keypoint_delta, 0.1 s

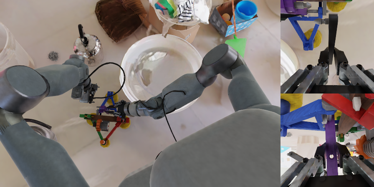R -177 1038 249, -86 50 8, -8 3 -100, 20. L -247 990 324, 2 100 2, -100 1 7, 10. Camera 1198, 0 95 31, 100 0 0

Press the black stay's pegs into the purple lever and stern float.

R500500500498501480502499520 L501513500508499500489500502
